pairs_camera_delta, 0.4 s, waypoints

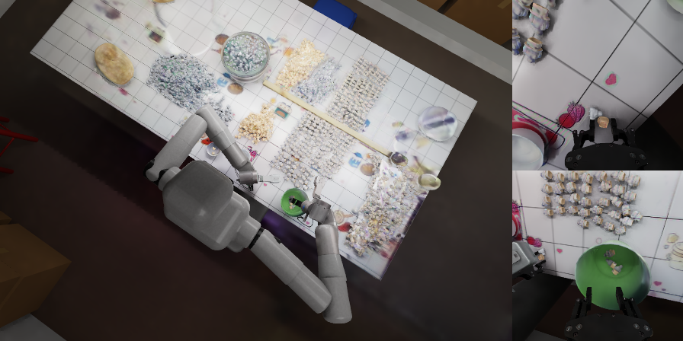R 196 159 1136, -19 0 98, 86 48 17, 41. L -28 69 1286, 3 15 99, 8 99 -15, 28. Camera 1303, 0 -13 -99

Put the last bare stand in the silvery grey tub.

R: position x=+0 y=+0 z=+0 grip=+1 | L: position x=-1 y=+0 z=+1 rotation rx=-0.6 ry=+0.3 rz=+0.3 grip=+1
